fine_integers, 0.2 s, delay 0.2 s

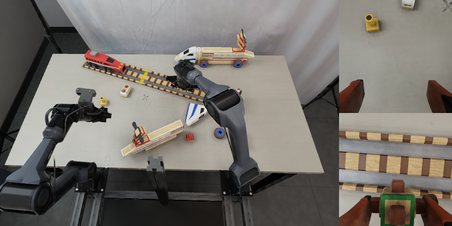R 434 -84 80, 30 -3 -95, -26 -96 -5, 57. L 230 277 162, 49 -5 -87, -11 -99 -1, 71. Camera -192 -49 903, 50 3 -86, 3 -100 -2
43392,-8389,7982,-30663,4224,-4849,5718,23044,27702,16219,30087,-1708,8008,7054

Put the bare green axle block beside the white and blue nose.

39180,-5561,6898,-30746,4142,-4529,4432,23042,27679,16201,30092,-1714,8004,7194
